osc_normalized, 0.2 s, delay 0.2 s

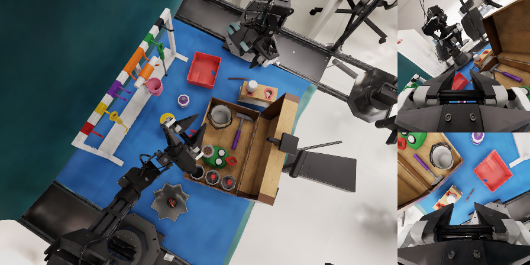R -49 -254 209, 12 21 -97, 88 -48 0, 49. L -20 14 219, -22 -97 -5, -79 21 -58, 35. Camera -118 201 891, 12 -22 -97, -87 -49 0

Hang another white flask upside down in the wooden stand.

[0.094, -0.006, 0.126, 0.105, -0.057, 0.003, -0.47, -0.034, 0.056, -0.062, 0.195, 0.045, 0.091, -0.04]
